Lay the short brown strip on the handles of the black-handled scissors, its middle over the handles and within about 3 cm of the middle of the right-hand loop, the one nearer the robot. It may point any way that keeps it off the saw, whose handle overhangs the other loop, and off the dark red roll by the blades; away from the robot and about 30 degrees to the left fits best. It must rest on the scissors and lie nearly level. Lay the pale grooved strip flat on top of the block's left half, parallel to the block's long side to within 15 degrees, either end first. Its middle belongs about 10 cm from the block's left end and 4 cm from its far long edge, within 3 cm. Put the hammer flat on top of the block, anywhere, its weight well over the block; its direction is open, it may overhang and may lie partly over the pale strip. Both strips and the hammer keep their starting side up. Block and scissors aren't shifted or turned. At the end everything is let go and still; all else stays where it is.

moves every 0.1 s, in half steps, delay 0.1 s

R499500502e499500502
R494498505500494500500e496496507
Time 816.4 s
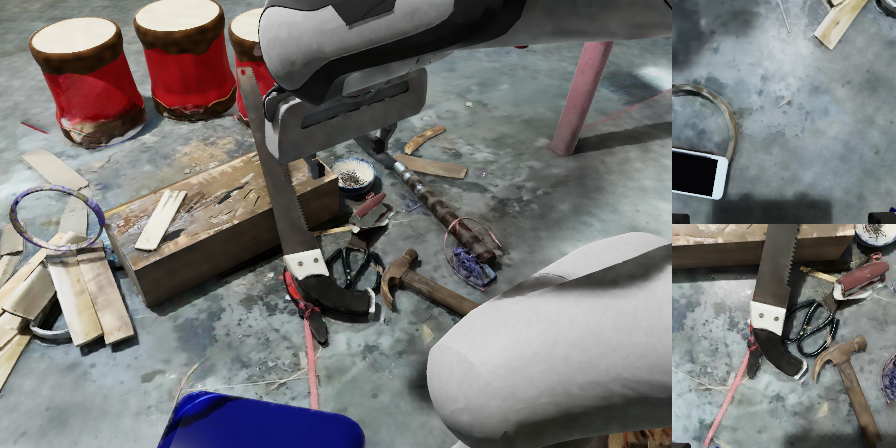C544 R501605389500600500585500553078e562519291 L374609302502600495585501553079e435519209

R488496511500488500500e491492516
R481496519500482500500e485488527
R475496526500476500500e481486536
R470496530500470500500e477484541
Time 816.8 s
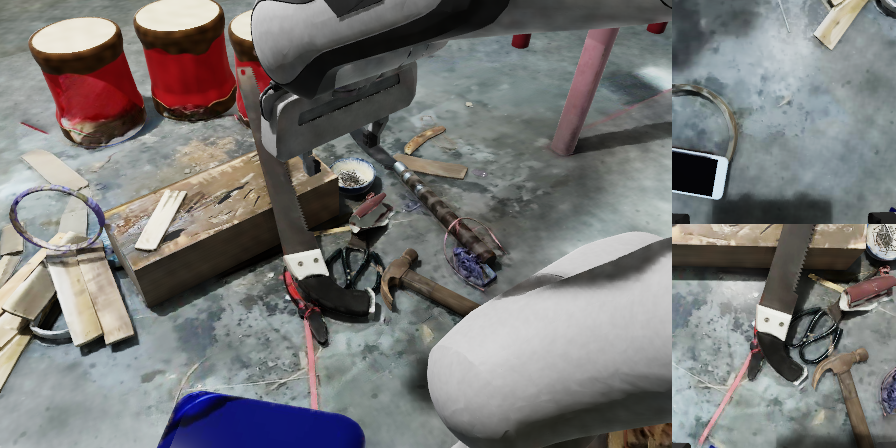C544 R499604391500600500578500562078e561518294 L374609302502600495585501553079e435519209

R464494535500466500500e473484546
R460496540500462500500e467484553
R455498545500458500500e463484558
R450502545500456500500e460486561
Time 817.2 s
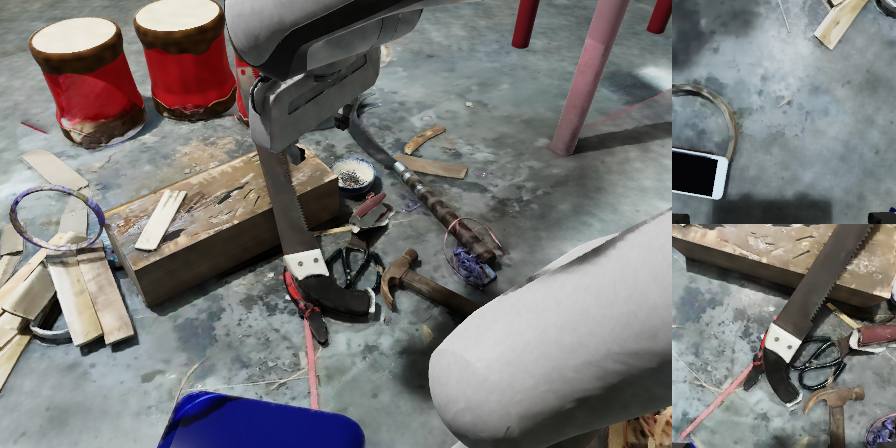C544 R491603398500600501559500581078e555515303 L374609302502600495585501553079e435519209

R445506548498452499500e457490566
R441510549498450499500e452492567
R437512554500448500500e449496570
R434516553500446500500e448502568
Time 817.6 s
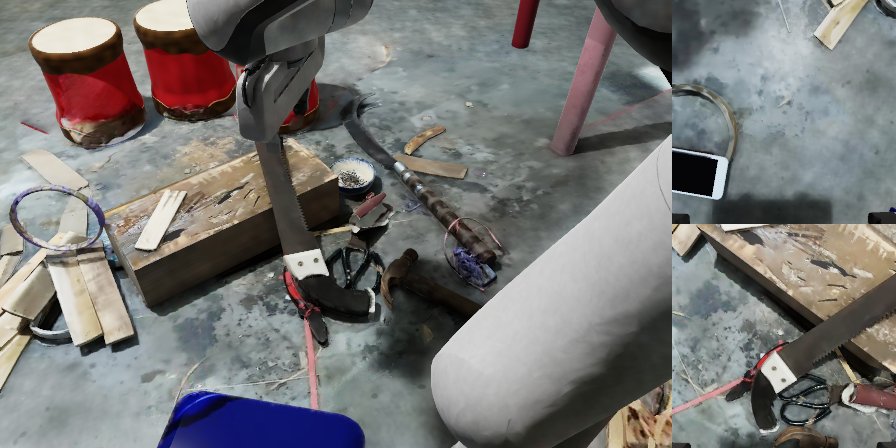C544 R478605409500600500521500598078e545513318 L374609302502600495585501553079e435519209

R432522550500444500500e445506569
R432528550500442500500e443512570
R430534550500442500500e442516568
R429538547498444499500e442522568
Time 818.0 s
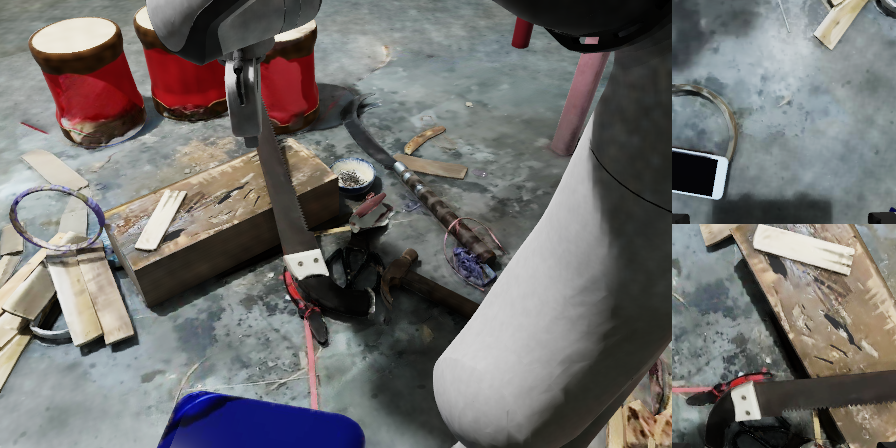C544 R466610417500600501483499599078e535514330 L374609302502600495585501553079e435519209

R428542545498444499500e440526565
R431544542500444500500e441530562
R432548538500444500500e444534554
R435550534500446500500e444538552
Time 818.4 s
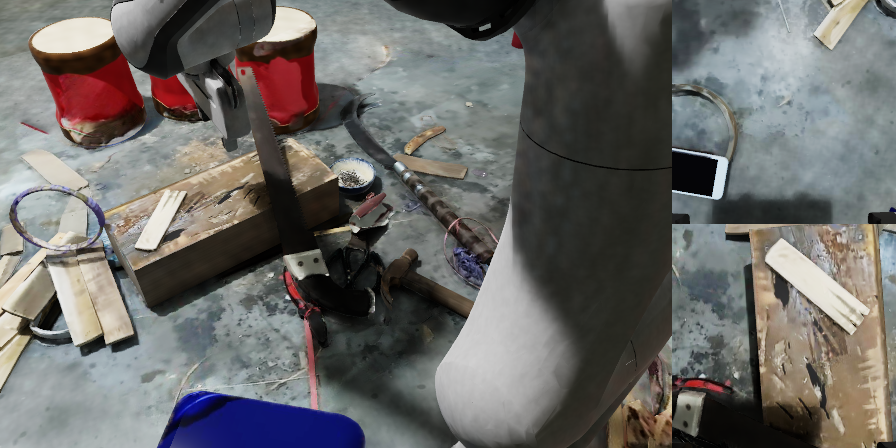C544 R451619425501600500443500582078e523520343 L374609302502600495585501553079e435519209

R438554533500448500500e445540548
R441554528499452502500e449542543
R447552523500454500500e455542538
R450550520500456500500e458542535
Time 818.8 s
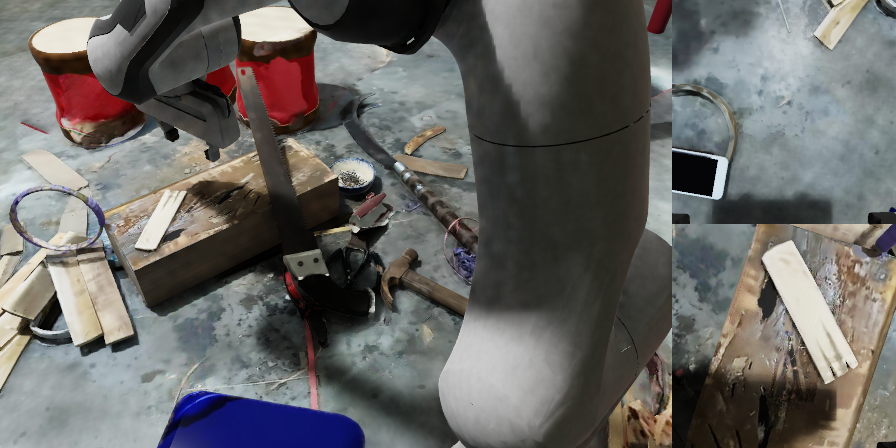C544 R439630431500600500417500555078e513528352 L374609302502600495585501553079e435519209

R455548518500460500500e462540530
R460546515500466500500e465538527
R465540512500470500500e470534522
R472534510500474500500e476530518
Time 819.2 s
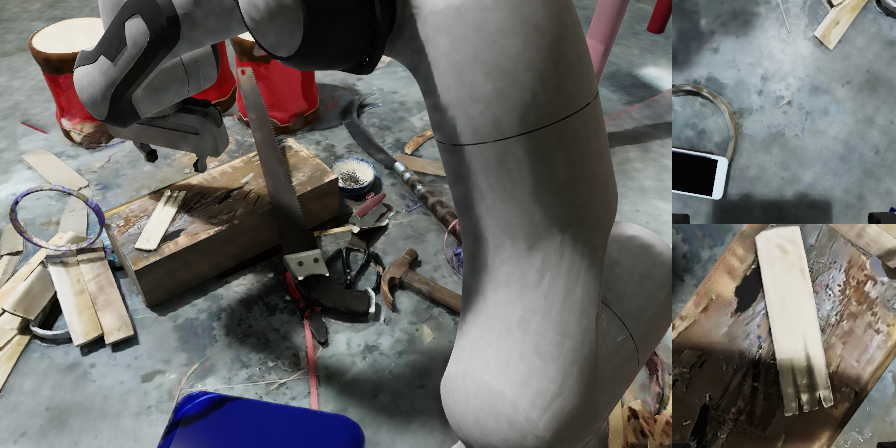C544 R430640433501600500404501529078e505536358 L374609302502600495585501553079e435519209

R477526508500480500500e481524513
R484520505499486502500e487518509
R490512505499492502500e492510506
R497504503e498504501
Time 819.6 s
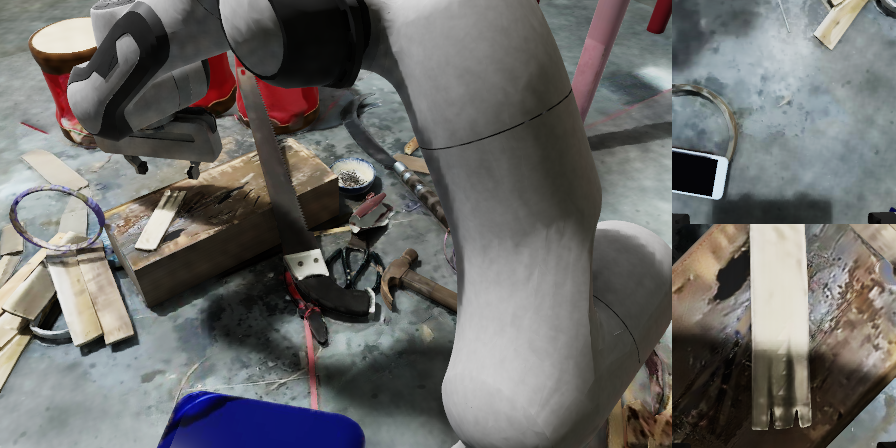C544 R426645434500600500401500516078e502540360 L374609302502600495585501553079e435519209

hold
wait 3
R499516489500500500487
R501530477500500500487
R502526480
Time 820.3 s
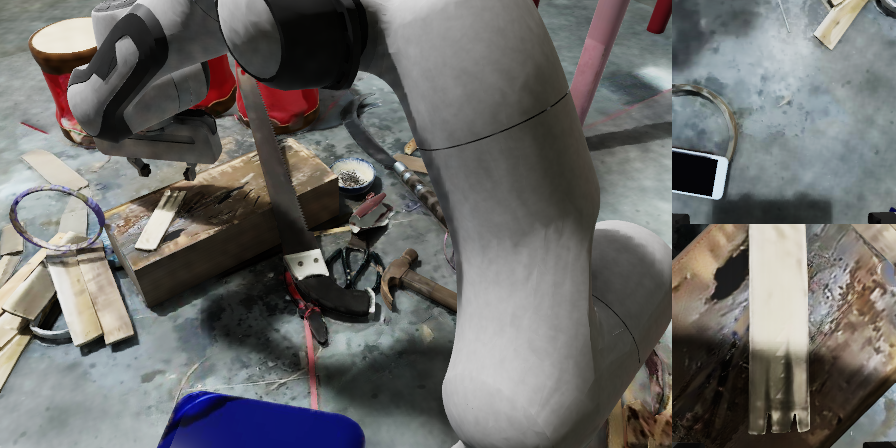C544 R425647433500600499401500515062e501540360 L374609302502600495585501553079e435519209

R501522490502500501507
R501518496
R500526494
R500520494
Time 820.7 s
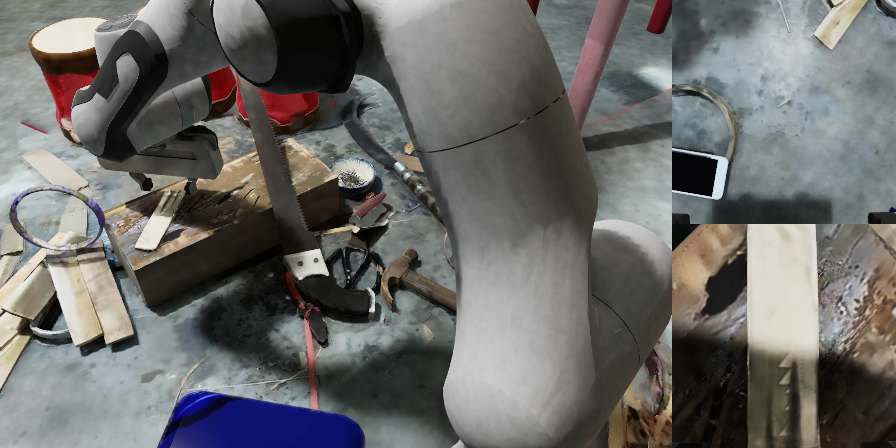C544 R426652431500600499401500515064e500541360 L374609302502600495585501553079e435519209

R500512500
R502512501
R502516501
R500516500
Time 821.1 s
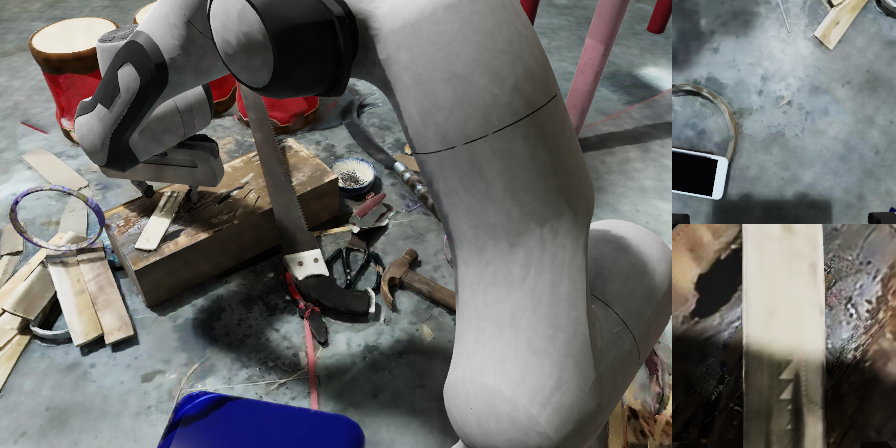C544 R426655430500600500401500515064e499542361 L374609302502600495585501553079e435519209

R499510502
R499508502
R499510502
R499506502
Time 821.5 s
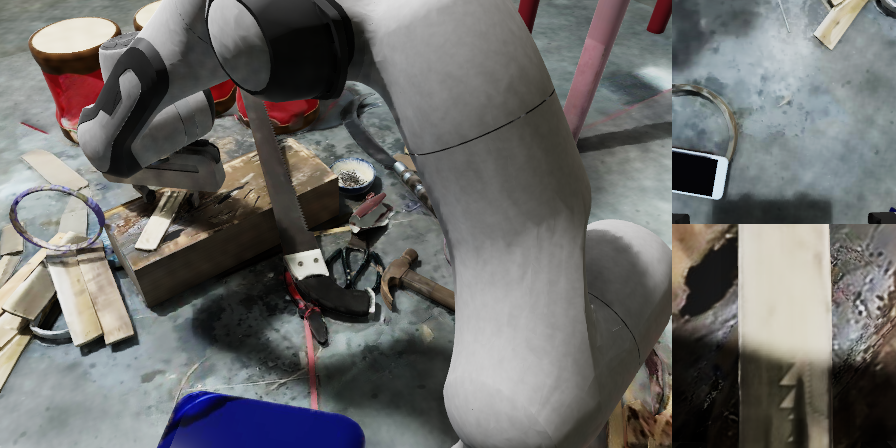C544 R426657430500600500401500515064e499543361 L374609302502600495585501553079e435519209

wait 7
R499502502
R499498502
R499498502500500500460
R500500500500500500460
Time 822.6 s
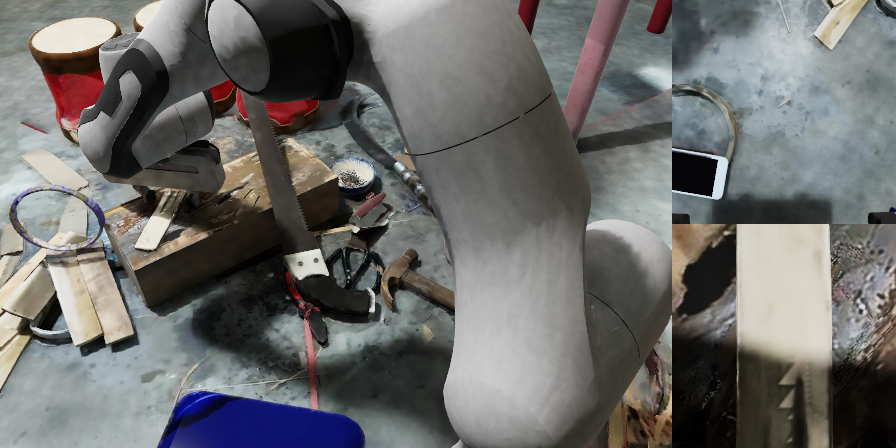C544 R426657430500600500401500515049e499543361 L374609302502600495585501553079e435519209

R501500498500500500460
R501500498500500500464
R501500498500500500464
R501500498500500500464
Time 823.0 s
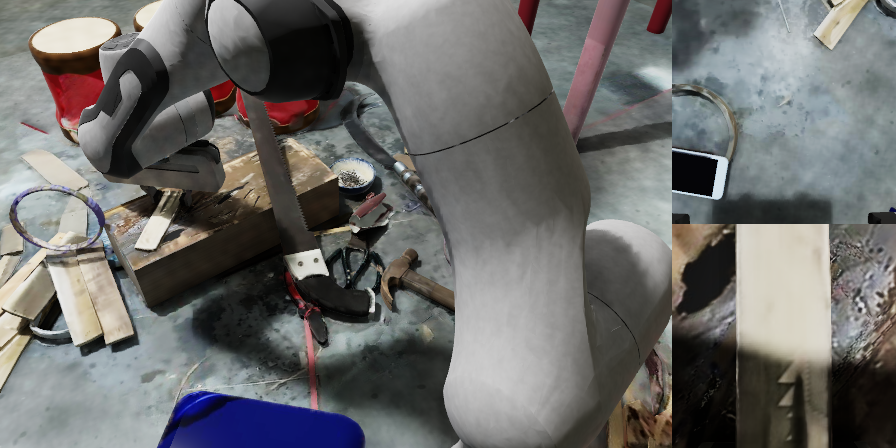C544 R426657430500600500401500515037e499543361 L374609302502600495585501553079e435519209

R501474498
R501448498
R502454499
R502484499
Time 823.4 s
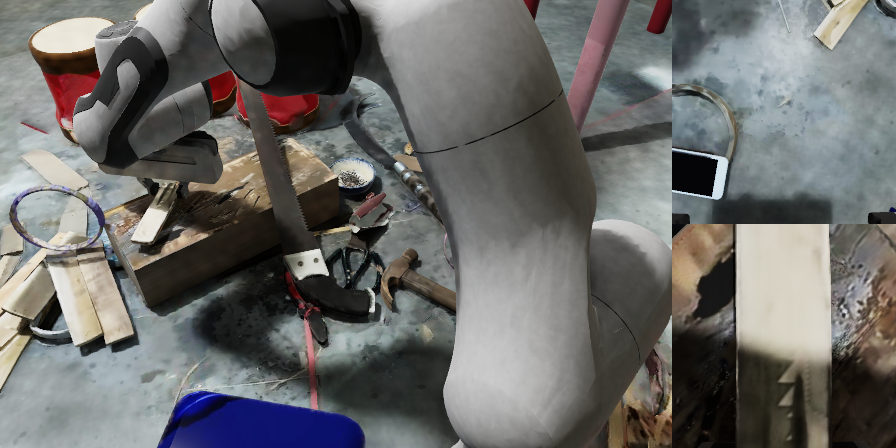C544 R425651430499600500401499515037e500541360 L374609302502600495585501553079e435519209

R502512501
R499506502
R499494502
R500496500
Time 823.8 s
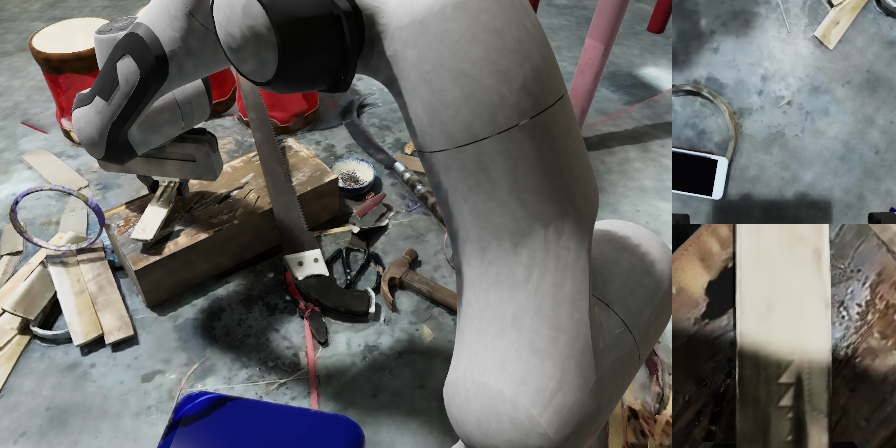C544 R426651430500600500401500515037e500541360 L374609302502600495585501553079e435519209

hold
hold
hold
R503500505500514500490
R506500508500528500490
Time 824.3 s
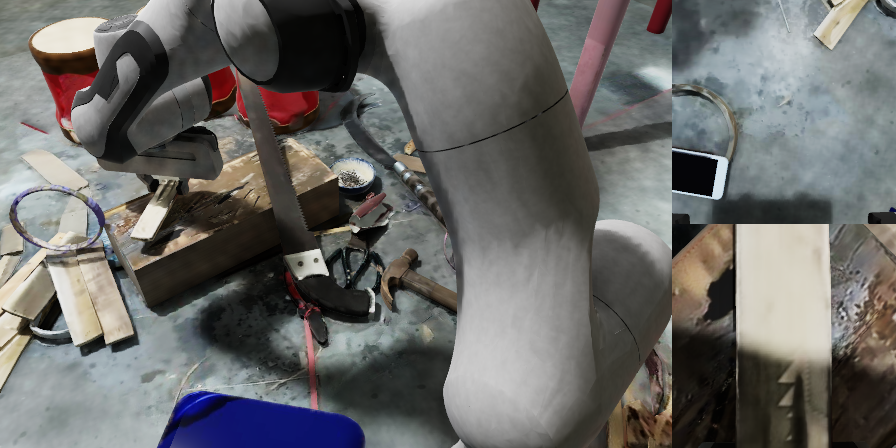C544 R426651430500600500402500517037e501540360 L374609302502600495585501553079e435519209

R507500511500534500490
R506500508500534500490
R504500507500534500490
R505500510500534500490
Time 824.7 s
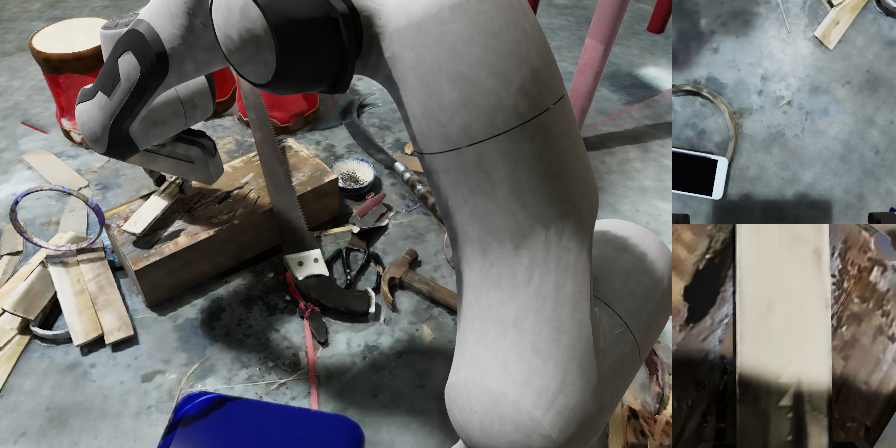C544 R427651432500600500409500541037e500540359 L374609302502600495585501553079e435519209

R507500511500534500490
R506502508501534498490
R506502508500534500490
R504502507500534500490
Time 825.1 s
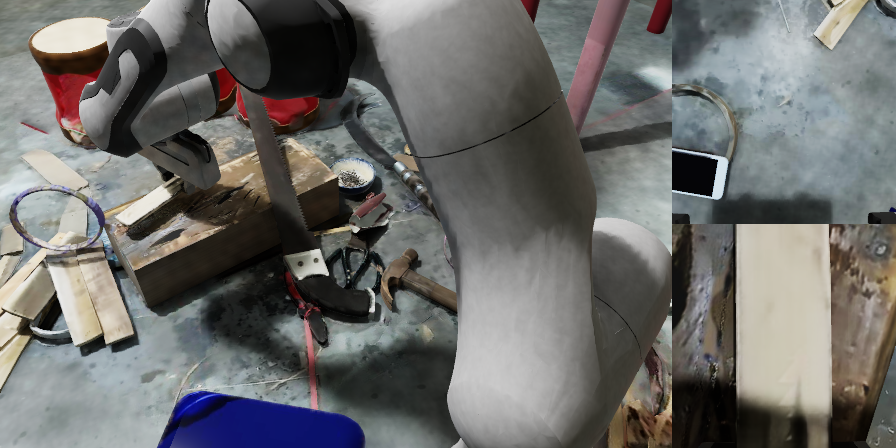C544 R429651434500600500424500565037e499541359 L374609302502600495585501553079e435519209

R507502511500534500490
R505504510500534500490
R502512507500520500490
R502516507500508500490
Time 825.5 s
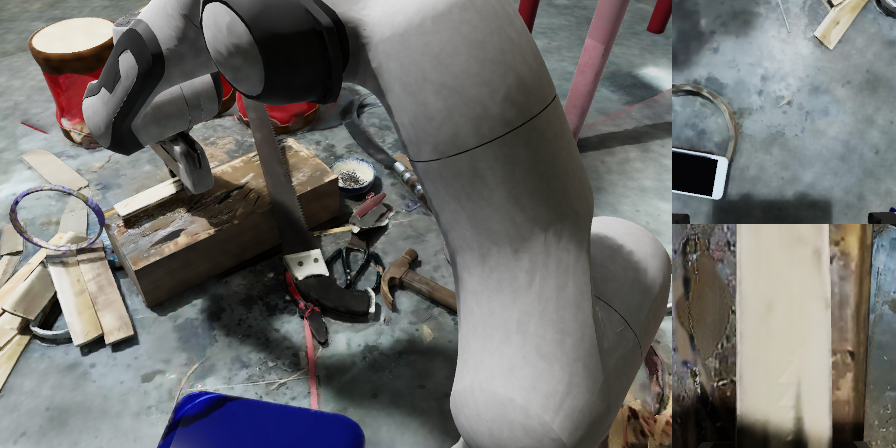C544 R430652436500600500439500579037e499542359 L374609302502600495585501553079e435519209

R503516505
R502512507
R503510505500502500490
R502512507500504500490
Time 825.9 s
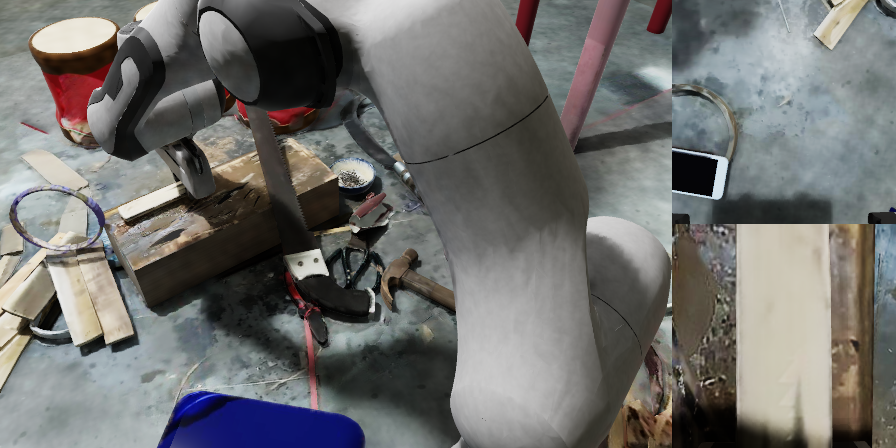C544 R431655437501600500441501581037e498543360 L374609302502600495585501553079e435519209

R501512504
R498508501
R498502499499500502518
R498500499499500502518
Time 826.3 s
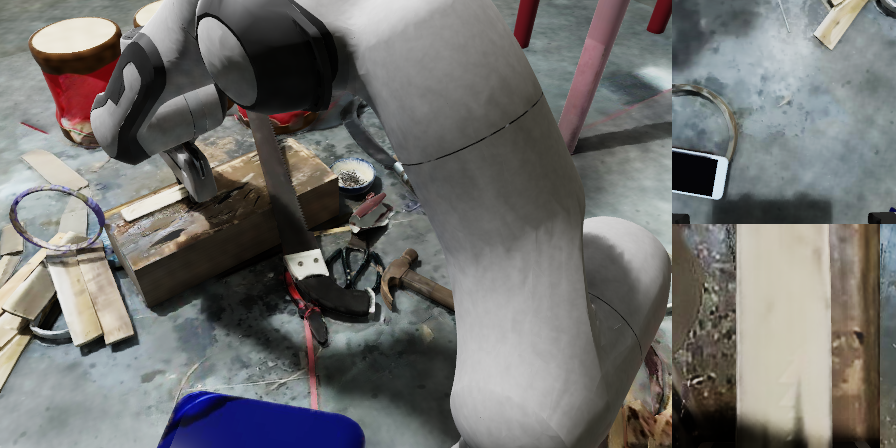C544 R432657437501600500442501582037e497544360 L374609302502600495585501553079e435519209

R498500501502500501518
R499500502502500501505
hold
hold
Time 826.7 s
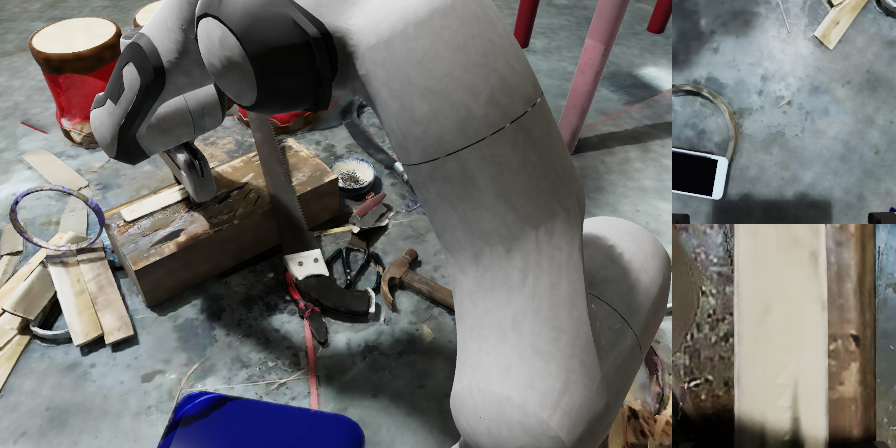C544 R431657437500600500442500582052e497544360 L374609302502600495585501553079e435519209

hold
hold
hold
hold
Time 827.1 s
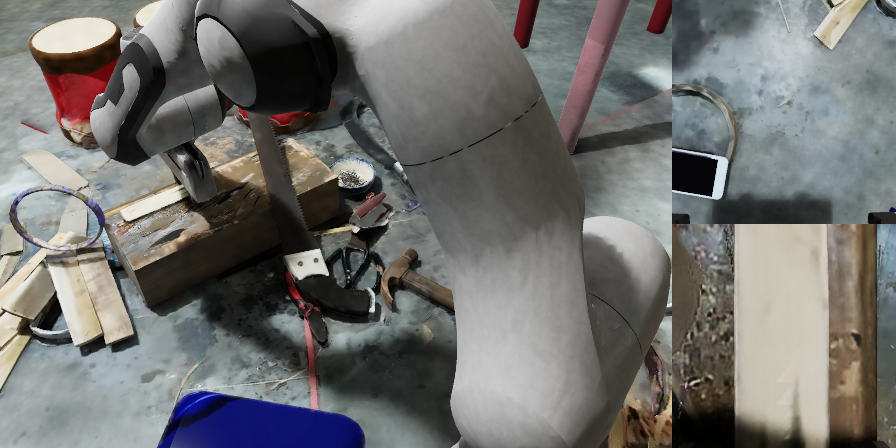C544 R431657437500600500442500582052e498543360 L374609302502600495585501553079e435519209

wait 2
R510454495500508500500
R519408491500516500500
R539398483498520499500
R551428478498524499500
R561478477501522498500
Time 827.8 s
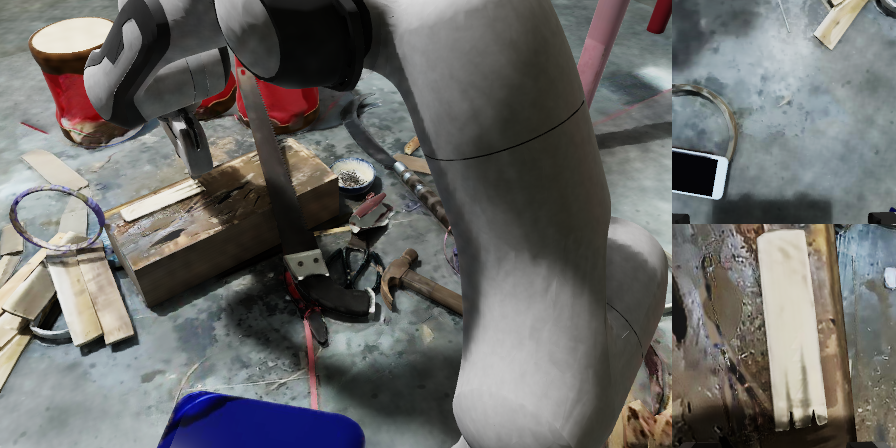C544 R436641436500600500453500588052e503535354 L374609302502600495585501553079e435519209

R563488473500520500500
R565492472500520500500
R566496474500520500500
R565500474502520499500
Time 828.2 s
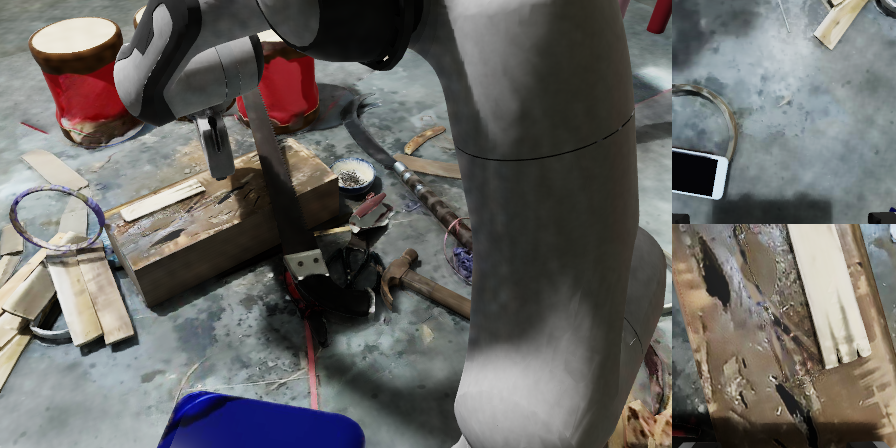C544 R450638431500600499468501595052e511527349 L374609302502600495585501553079e435519209

R565500472502520499500
R565498472502520501500
R566498474500520500500
R565500474500520500493
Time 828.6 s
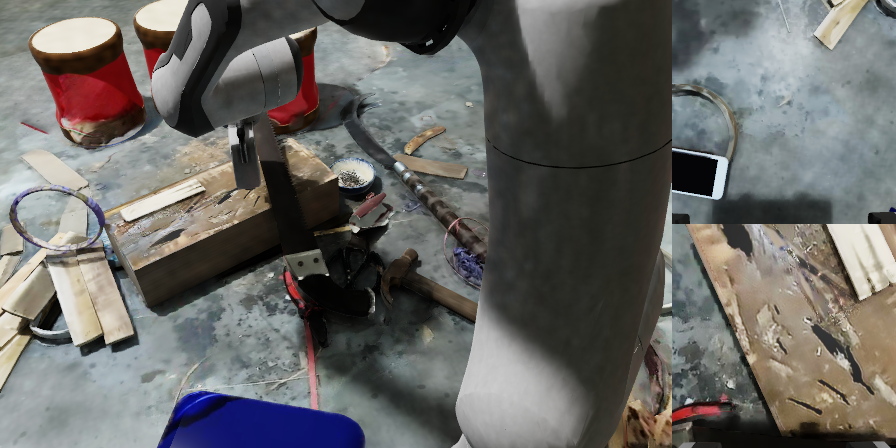C544 R463638425500600500483500598052e519522344 L374609302502600495585501553079e435519209

R565502474501518498493
R565504474502518499500
R566504476502520499507
R566506476500520500500
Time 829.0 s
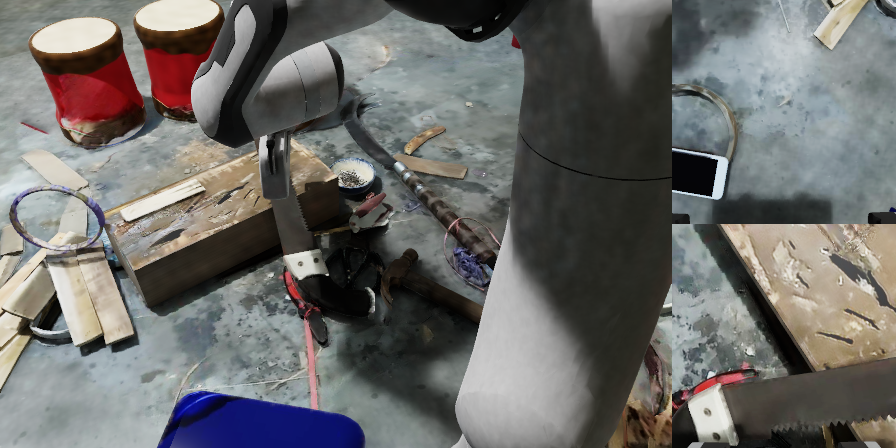C544 R477639420500600500498500600045e526518340 L374609302502600495585501553079e435519209

R566508474500520500500
R564510476500520500500
R563512473502520499500
R562514475502520499500
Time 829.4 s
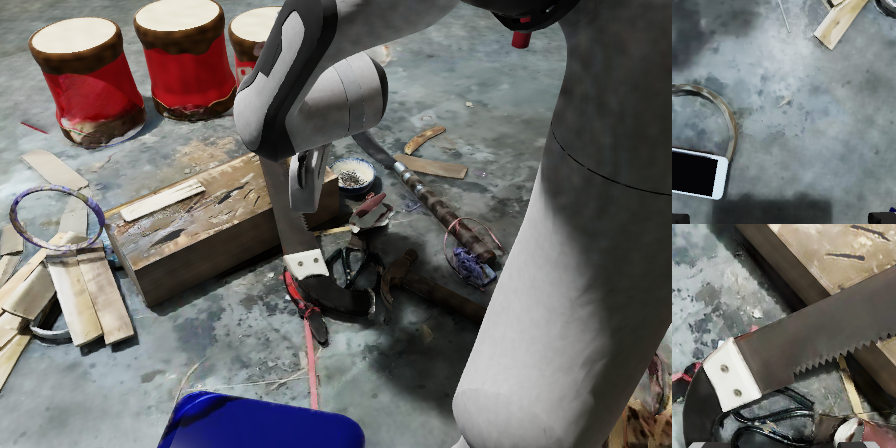C544 R490641415500600499513501599045e534516336 L374609302502600495585501553079e435519209

R564514476502518501500
R564516476500518500500
R563518478500520500500
R561520479501520498500
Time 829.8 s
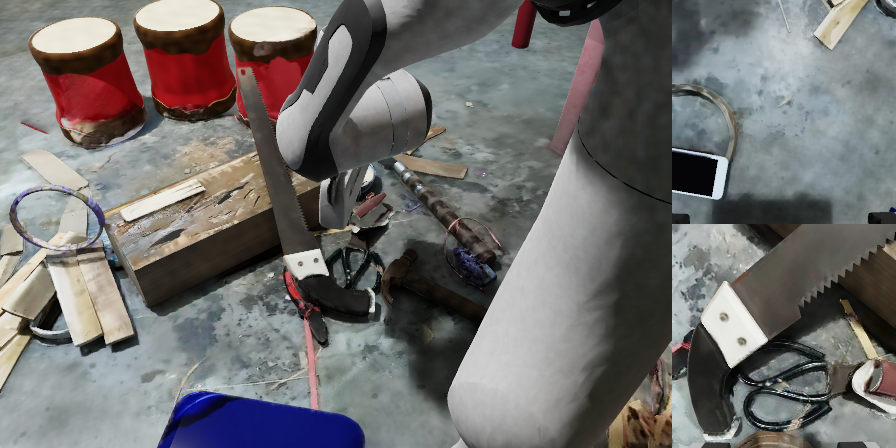C544 R503645410500600499528501596045e540514334 L374609302502600495585501553079e435519209

R561520477502520499500
R561520477502520499500
R561520477502518501500
R535512488500510500500
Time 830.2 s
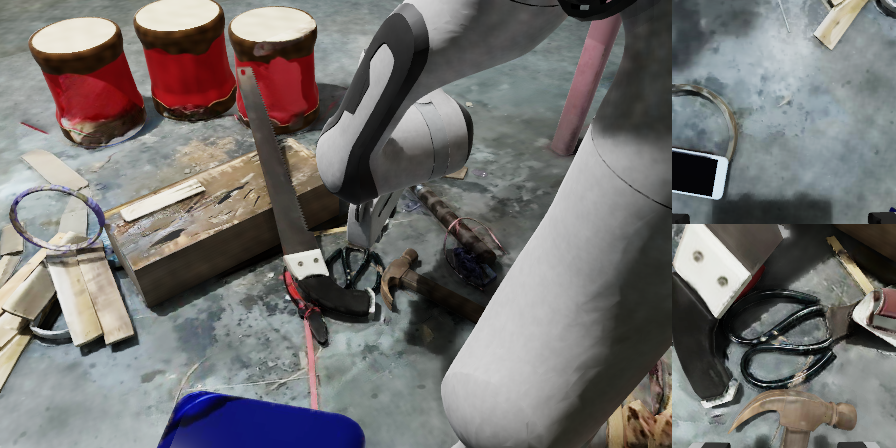C544 R516649405500600500543500590045e544514332 L374609302502600495585501553079e435519209

R530510490500510500500
R531510488500512500500
R541514483500512500500
R524506491
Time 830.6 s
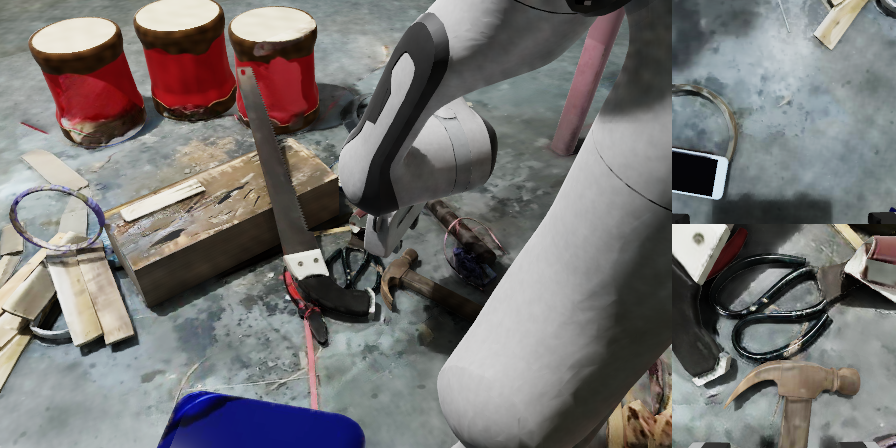C544 R524652402500600499551501586045e546514332 L374609302502600495585501553079e435519209

R514504496501504498500
R518504497501506498500
R523508494
R518506495502504501500
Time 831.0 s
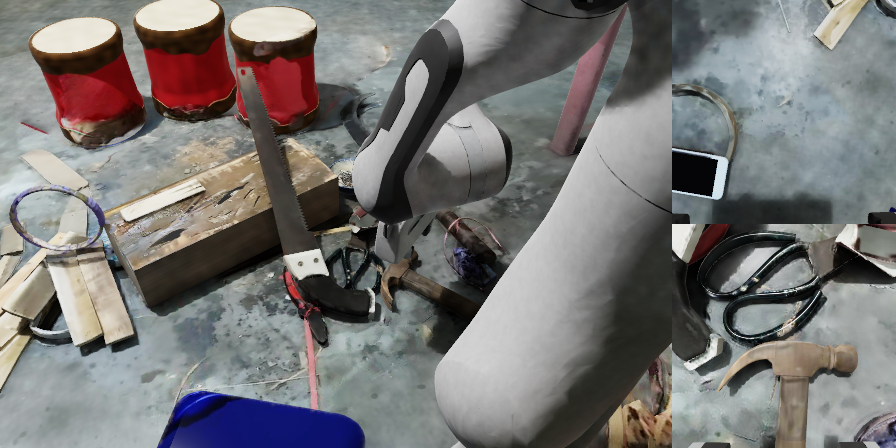C544 R528654401500600500555500584045e547514331 L374609302502600495585501553079e435519209

R512504495500504500500
R514504496500504500500
R513504498500504500500
R513504498
